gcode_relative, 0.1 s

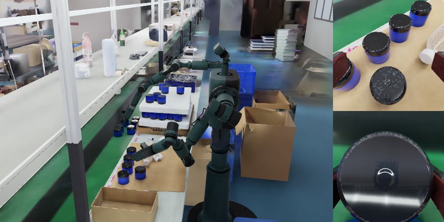R 691 -283 23, 47 3 -88, 7 -100 0, 59. L 416 424 125, 61 -53 -59, -65 -76 0, 76. Camera 86 1829 897, 13 -93 -34, -99 -14 0

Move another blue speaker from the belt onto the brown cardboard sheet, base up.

T1 G91 G1 X-0.2 Y0.0 Z5.2 A0.0 B0.1 C0.0 S43.6
T2 G91 G1 X0.0 Y0.0 Z0.0 A0.0 B0.0 C0.0 S75.6
